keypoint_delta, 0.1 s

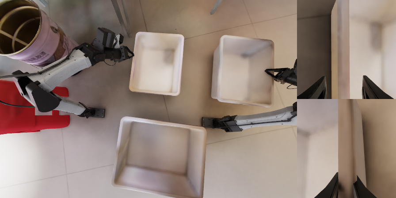R 707 596 234, -42 63 66, 78 62 -10, 16. L -144 565 338, 54 76 35, 83 -55 -8, 45. Camera 715, -4 99 11, 100 4 0

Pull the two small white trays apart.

R500500500513510498487490502 L501502499497503499504498498
